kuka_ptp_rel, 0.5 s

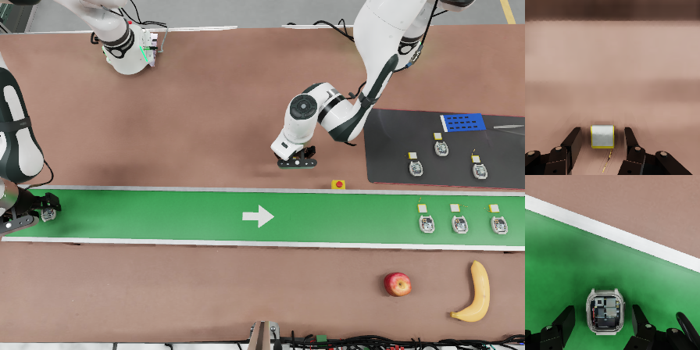R joints -9 31 -5 -103 4 133 -35, 635 -672 94, 0 0 -100, 34 -94 0, 66. L joints -34 33 -10 -116 11 148 -51, 431 115 10, -1 0 -100, 0 -100 0, 49. Camera 859 22 1055, -33 -1 -94, 0 100 -2

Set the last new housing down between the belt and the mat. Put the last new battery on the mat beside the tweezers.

R: PTP_REL {A1 -0.40, A2 0.13, A3 0.42, A4 0.06, A5 -0.21, A6 0.37, A7 0.09}
R: GRIP(66.5)
L: PTP_REL {A1 -0.14, A2 -0.08, A3 0.12, A4 -0.04, A5 -0.14, A6 -0.01, A7 0.07}
L: GRIP(48.9)
